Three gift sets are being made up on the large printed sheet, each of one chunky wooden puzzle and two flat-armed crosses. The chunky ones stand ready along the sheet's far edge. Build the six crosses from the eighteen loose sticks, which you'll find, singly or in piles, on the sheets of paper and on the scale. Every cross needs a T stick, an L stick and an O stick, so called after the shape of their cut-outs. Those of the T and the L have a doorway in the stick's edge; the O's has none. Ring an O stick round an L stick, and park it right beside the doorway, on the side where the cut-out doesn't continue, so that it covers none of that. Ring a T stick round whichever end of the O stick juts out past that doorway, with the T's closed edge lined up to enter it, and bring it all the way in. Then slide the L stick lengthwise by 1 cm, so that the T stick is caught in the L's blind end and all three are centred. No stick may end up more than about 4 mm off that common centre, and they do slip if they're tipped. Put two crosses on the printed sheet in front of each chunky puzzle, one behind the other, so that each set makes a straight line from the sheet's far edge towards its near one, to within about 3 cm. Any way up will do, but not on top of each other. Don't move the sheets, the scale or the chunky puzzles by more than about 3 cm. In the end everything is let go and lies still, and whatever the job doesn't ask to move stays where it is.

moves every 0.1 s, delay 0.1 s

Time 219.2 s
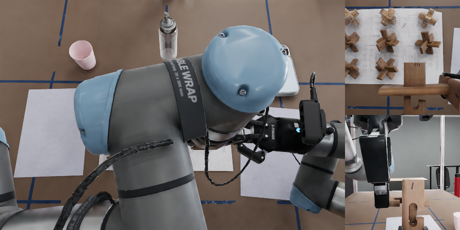C570 R527637294401508512512503599028 L515630284498600503600502501028

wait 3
R499500500500498501490
R499500500499496502490
R497499500499491505490
R496499500499486507490
R494499500499486507490
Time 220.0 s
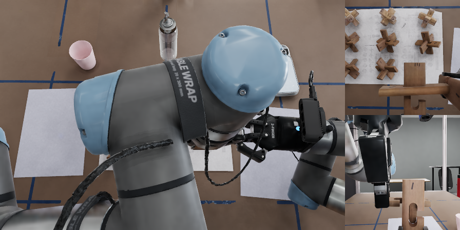C570 R526637294401506509509503600028 L515630284498600503600502501028

R492499499499486507490
R488499499499492505490
R483500498498497503490
R483500498
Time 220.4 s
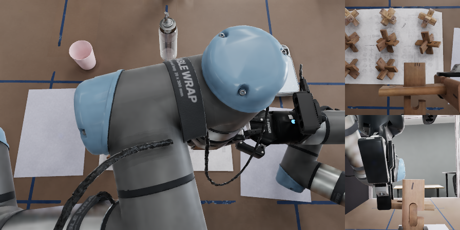C570 R525636294400500498498504600028 L515630284498600503600502501028

R483500498499502500490
R485501498
R487500498
R489500499
